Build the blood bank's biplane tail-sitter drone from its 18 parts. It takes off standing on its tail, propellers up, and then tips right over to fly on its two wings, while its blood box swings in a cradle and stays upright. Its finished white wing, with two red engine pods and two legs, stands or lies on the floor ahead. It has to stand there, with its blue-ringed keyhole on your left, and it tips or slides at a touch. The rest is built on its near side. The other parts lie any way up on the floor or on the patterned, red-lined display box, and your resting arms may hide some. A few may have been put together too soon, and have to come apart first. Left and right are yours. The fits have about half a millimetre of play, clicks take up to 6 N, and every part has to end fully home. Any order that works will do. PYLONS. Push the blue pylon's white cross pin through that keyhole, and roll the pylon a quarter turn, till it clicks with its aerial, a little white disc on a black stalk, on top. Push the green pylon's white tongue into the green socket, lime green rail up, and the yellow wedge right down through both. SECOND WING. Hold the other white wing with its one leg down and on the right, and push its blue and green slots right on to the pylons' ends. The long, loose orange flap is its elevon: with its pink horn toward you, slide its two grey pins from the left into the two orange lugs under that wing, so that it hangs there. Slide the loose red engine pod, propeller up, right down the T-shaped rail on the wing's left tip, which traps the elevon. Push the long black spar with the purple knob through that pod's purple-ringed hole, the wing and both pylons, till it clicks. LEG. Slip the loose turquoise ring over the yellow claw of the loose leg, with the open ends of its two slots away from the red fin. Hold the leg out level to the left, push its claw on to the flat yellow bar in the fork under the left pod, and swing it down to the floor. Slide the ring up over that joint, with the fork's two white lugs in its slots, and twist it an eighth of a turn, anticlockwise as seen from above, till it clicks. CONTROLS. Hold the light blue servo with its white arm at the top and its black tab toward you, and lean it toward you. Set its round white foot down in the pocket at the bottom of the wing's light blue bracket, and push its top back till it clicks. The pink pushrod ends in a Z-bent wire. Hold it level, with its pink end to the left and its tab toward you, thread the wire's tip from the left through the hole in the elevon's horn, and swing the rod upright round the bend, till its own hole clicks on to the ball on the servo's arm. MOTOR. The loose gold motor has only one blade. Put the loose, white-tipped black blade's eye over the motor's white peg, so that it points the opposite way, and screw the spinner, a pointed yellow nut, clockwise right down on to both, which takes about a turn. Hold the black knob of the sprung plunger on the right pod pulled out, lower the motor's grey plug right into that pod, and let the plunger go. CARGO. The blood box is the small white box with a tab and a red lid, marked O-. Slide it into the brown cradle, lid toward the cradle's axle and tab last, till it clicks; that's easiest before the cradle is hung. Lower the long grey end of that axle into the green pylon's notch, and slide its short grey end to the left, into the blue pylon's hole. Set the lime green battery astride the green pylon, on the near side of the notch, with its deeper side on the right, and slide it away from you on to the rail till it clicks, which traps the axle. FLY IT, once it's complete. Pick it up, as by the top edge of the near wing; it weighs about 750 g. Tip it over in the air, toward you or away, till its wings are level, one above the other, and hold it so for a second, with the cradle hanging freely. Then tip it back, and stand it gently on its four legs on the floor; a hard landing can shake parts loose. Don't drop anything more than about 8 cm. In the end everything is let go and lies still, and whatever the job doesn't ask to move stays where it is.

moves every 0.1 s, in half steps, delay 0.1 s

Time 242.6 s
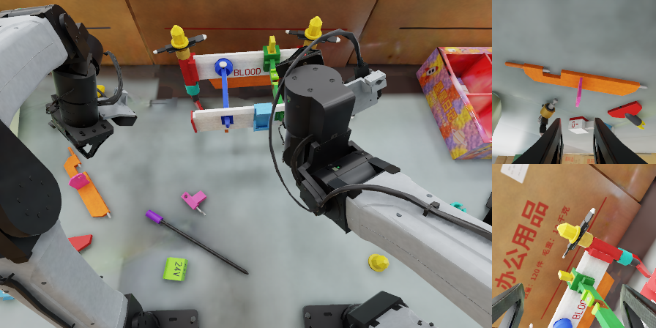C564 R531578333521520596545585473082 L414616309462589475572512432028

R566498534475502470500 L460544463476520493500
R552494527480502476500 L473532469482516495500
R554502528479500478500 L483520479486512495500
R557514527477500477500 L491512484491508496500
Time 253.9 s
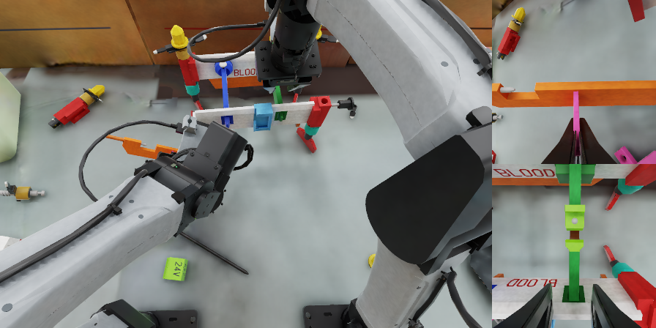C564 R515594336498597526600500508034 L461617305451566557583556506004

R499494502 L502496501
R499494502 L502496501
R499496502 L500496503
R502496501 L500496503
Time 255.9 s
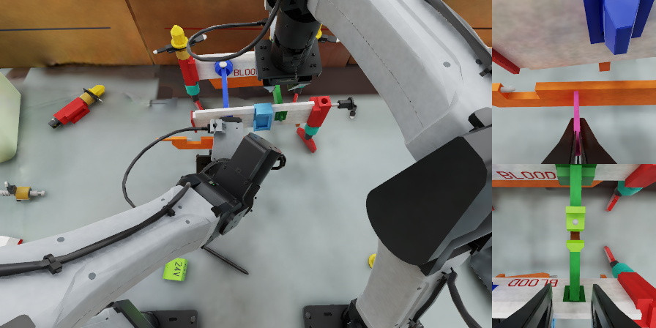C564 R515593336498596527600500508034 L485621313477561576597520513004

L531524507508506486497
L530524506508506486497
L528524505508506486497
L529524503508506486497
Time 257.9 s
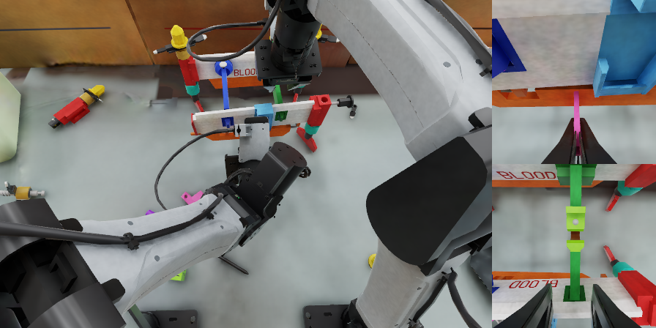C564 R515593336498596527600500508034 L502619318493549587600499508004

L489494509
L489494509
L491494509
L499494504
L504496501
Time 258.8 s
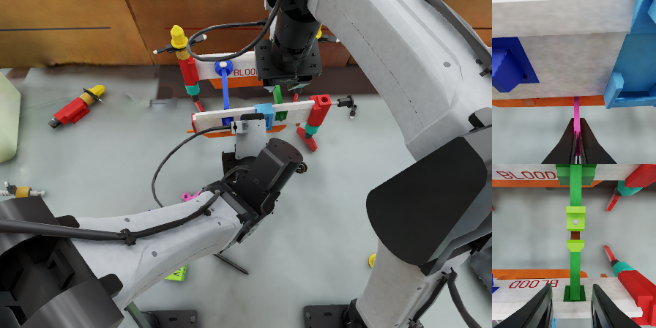C564 R515593336498596527600500508034 L500618320491547588599500510004

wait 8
R505516506
R509532511
R509532511
R505538511
R505534513
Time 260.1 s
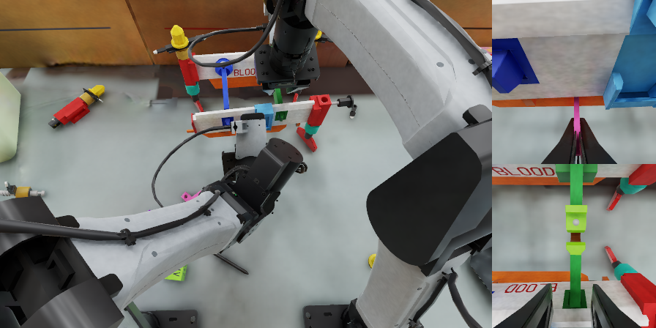C564 R515596337498596526600500509034 L500618320491547588599500510004

R505538513
R506530512
R506528512
R506528512
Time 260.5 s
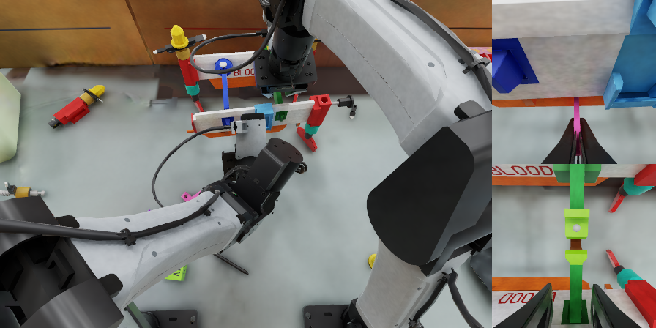C564 R514599338498596527600500509034 L500618320491547588599500510004

R506534509
R506534509
R506536509
R507536507
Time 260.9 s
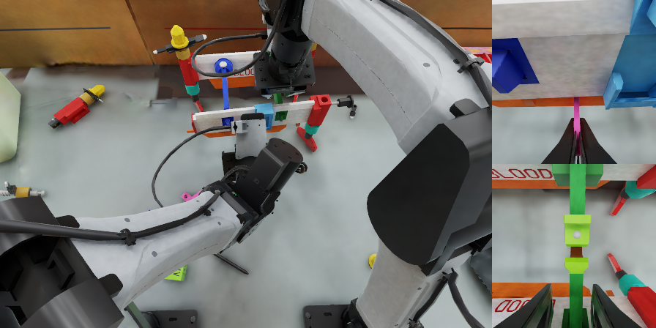C564 R514601339497596528600500509034 L500618320491547588599500510004

R507530507498500499475
R508528506498500499475
R508524503498500499488
R502524501
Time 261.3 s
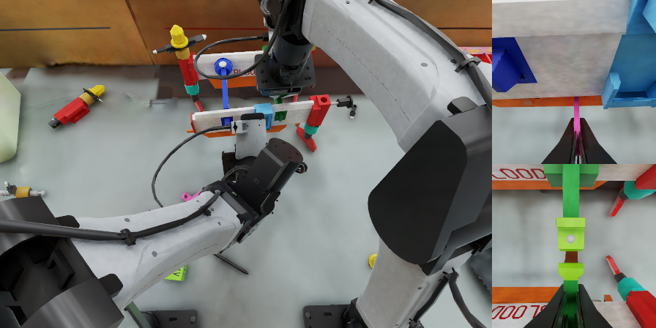C564 R515602339498596528600500508010 L500618320491547588599500510004

R503522502
R503522502
R502522501497500498490
R502522501497500498490
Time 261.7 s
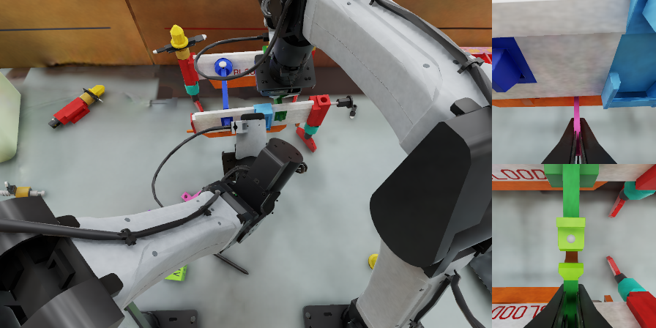C564 R515602339497596529600500508010 L500618320491547588599500510004

R503522502496500499491
R502520501
R502520501
R503520502
R504520501
R503520500
R503520500
R503520500
R504520501
R504520501
R503520500
R504520501
R503520500
R503520500
R504520501
R504520501
R503516500 L501500498
R503512500497500498491 L502498497500498500497
R500506500 L503498495
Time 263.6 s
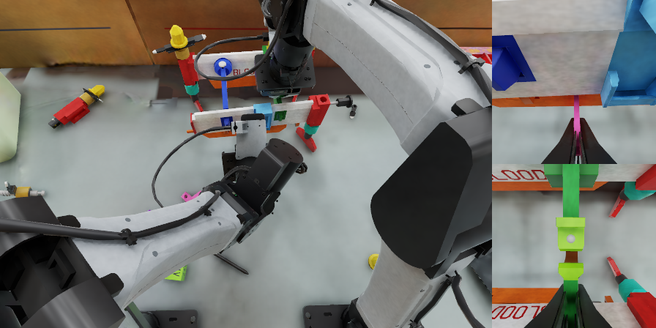C564 R515602340497596529600501508010 L500619319491548588600500510004

R500504500500500500491 L502498494501494498497
L498496499501494498497
L496494502503494500497
L495492504503494500497
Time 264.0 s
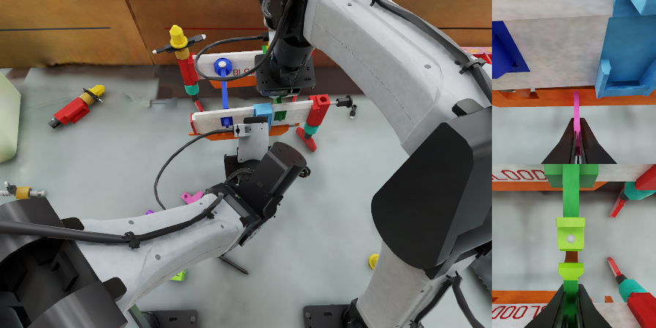C564 R515602340497595530600501508010 L501619318492548587600500510004

L495492504503494500497
L497492505503494500497
L498490506
L501490506
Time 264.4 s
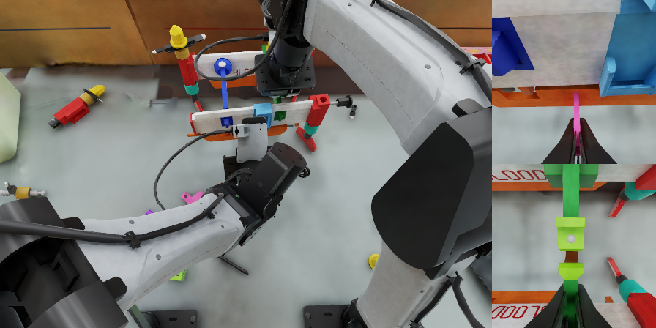C564 R515602340497595530600501508010 L500620318490548587599500511004

R501504498 L502490504
L502494504
L502496501
R501504498
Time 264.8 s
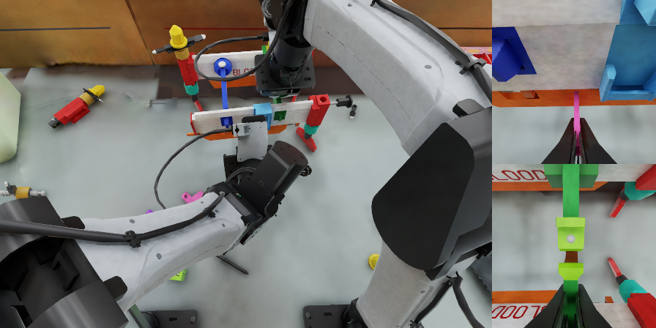C564 R515602340496595530600501508010 L500619319489548587599500512004

hold
R501504498
R501504498
R501504498 L503500500
R501504498 L504500501500502497497
R501504498 L504500501
R501504498 L506500502
L507500500
L509500501
R501504498 L507502500
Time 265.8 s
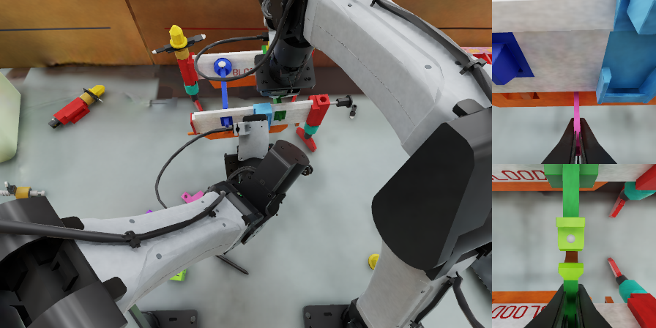C564 R515602340496595530600501508010 L501618319490547587599499512004

R501504498 L507504500
R501504498 L507504500
R501504498 L507504500
R501504498 L507504500502500501497
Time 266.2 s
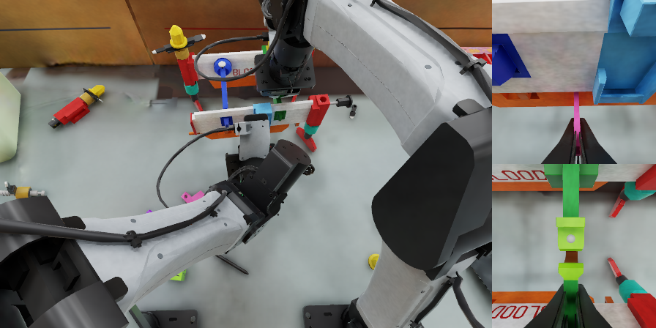C564 R515602340496595530600501508010 L501618319490547587599499512004

R501504498 L507506500
L509504501
R501504498 L508504503503502500497
R501504498 L509502504500504497497
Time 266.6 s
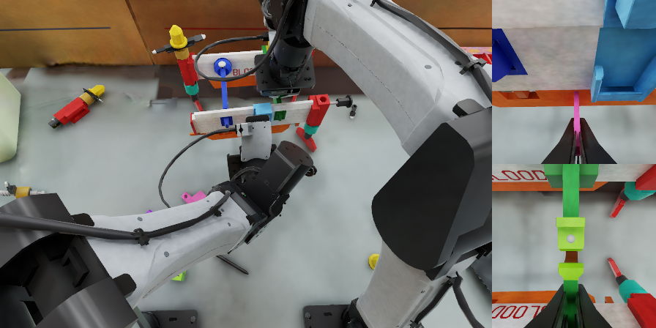C564 R515602340496595530600501508010 L502618319489547588599499513004

R501504498 L509500504497502498497
R501504498 L510500502494502498497
L510500500492502497497
R501504498 L513502499495504497497
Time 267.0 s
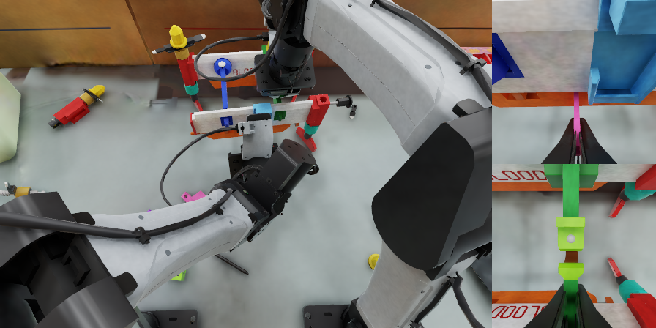C564 R515602340496595530600501509010 L502618319489547587599500513004

R502504497 L517502500
R502504497 L520502502500506497497
R502504497 L523502502502506497497
R502504497 L523502502502506497497
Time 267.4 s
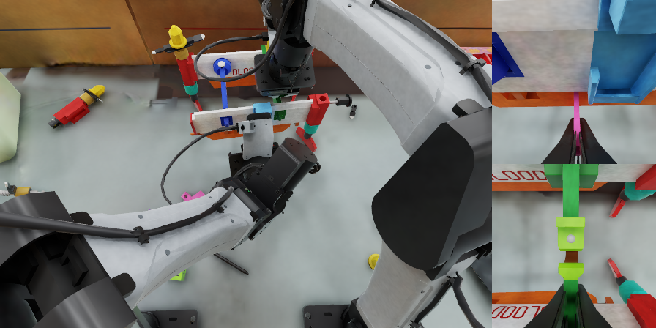C564 R514602340496595530600501509010 L502618319488549587599500514004

R502504497 L522502503502506497497
R502504497 L522502503501508496497
R502504497 L522502503501508496497
R502504497 L522502503501508496497
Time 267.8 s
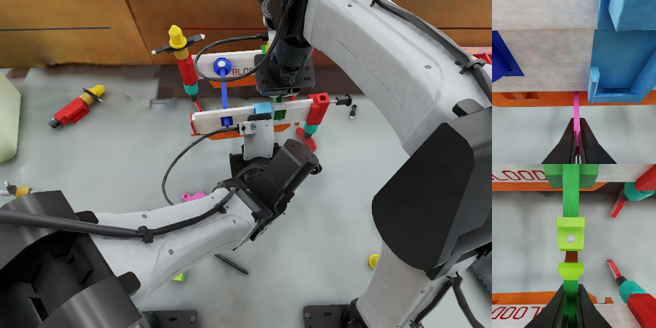C564 R514602340496595531600501509010 L503618319487548587599500515004

R501504496 L522502503500508497497
R502504494 L519500504500508497497
R502504494 L518500503500508497497
R502504494 L518500503500508497497
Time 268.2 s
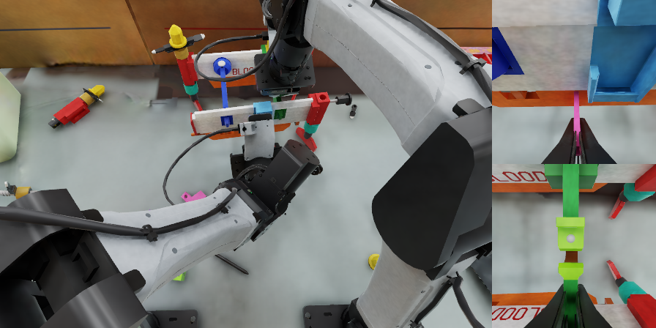C564 R515602340496595531600501509010 L503618319486547587599500516003

R502504494 L518500503500508497497
R502504494 L518500503498508496497
R501502496 L518500503498508496497
L518500503498508496497
L518500503498508496497
R501502496 L518500503498508496497
L518500503498508496497
R500502497 L518500503498508496497
L518500503498508496497
L518500503498508496497
L518500503498508496497
L518500503498508496497
L504500501497506498497
L492500501496502499497
L490500500
L484500499494502501497
L478498497492500501497
L479498495493500503497
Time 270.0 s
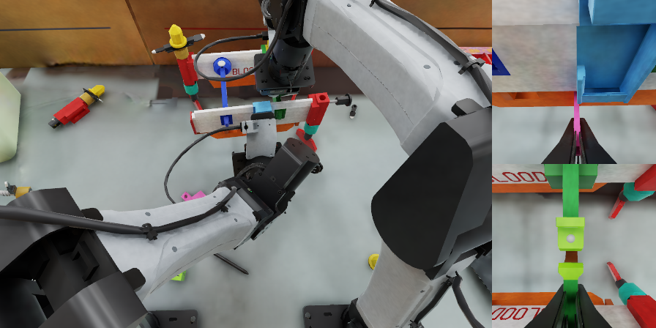C564 R514602340496595531600501509010 L505618320490548587599498512004

L477498494493498503497
L479498495496496502497
L479498495496496502497
L482496495496496502497
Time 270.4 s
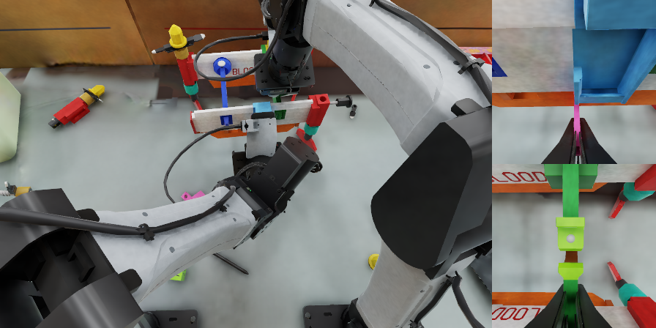C564 R514602340496595531600501509010 L505618320491549587599498511004

L487496494496496502497
L489498495500494503497
L490500498505494503497
L490502500505494503497
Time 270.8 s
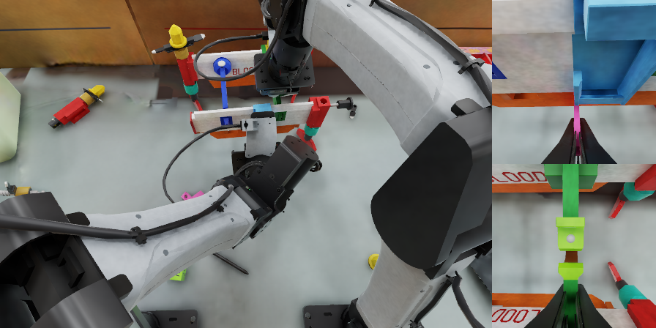C564 R514602340496595531600501509010 L505618319492551586600499510004

L489502502505494503497
L491500503502494501497
L492498501499494502497
L496498502496494499497
L500496500494494498497
L504498501500496500497
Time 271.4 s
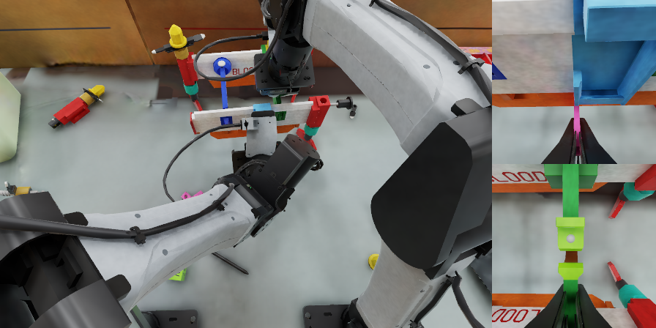C564 R514602340496595531600501509010 L505618319491552585599499511004

L506500502504498501497
L505500503506498502497
L505500503506498502497
L505500503506498502497
L505500503
L505500503
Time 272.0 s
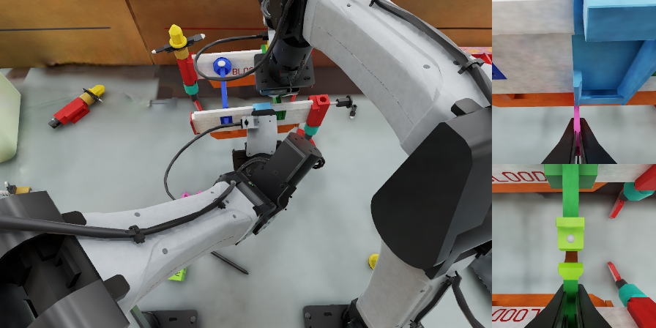C564 R514602340496595531600501509010 L505618319491553584599499511004

L506500502
L504500501
L504500501
hold
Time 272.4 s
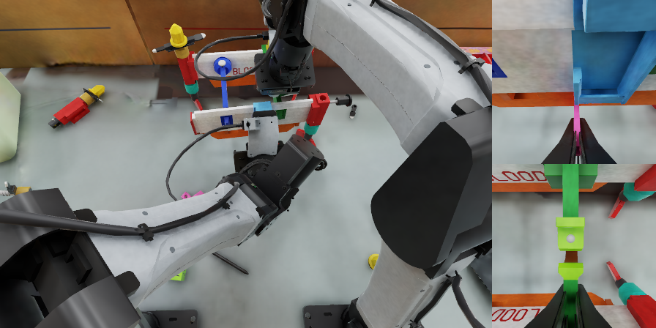C564 R515602340496595531600501508010 L505618319489551585599500513004

hold
hold
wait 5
L503500502498502499520
L503500502498502499520
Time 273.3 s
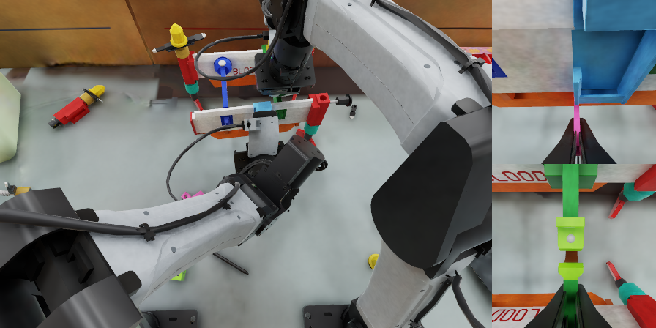C564 R515602340496595531600501508010 L505618319489550586599500513006

L502500501498502499514
L492502497
L490504498
L490504498
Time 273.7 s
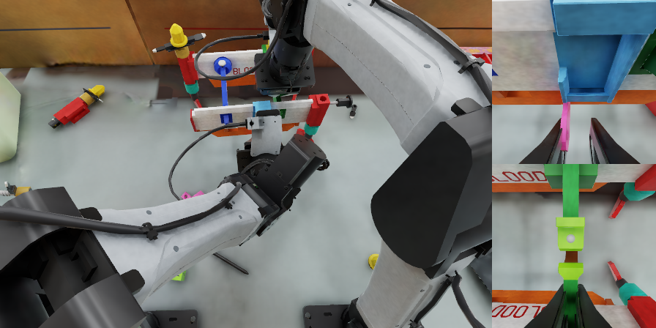C564 R515602340496595531600501508010 L507618320491550586599499511022

L490504498
L491504496
L492502497
L492502497
L494500498
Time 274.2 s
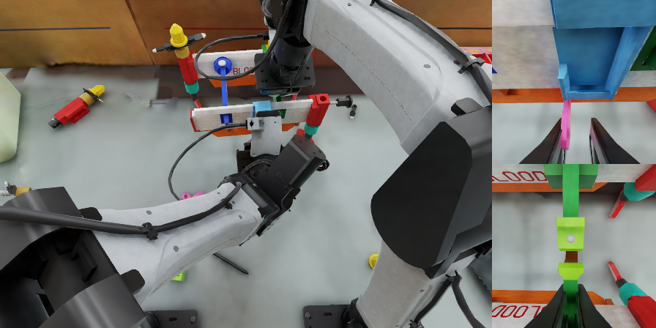C564 R515602340496595531600501508010 L507618319491551586599500510022

L496498499
L496498499
L496496499
L497496500
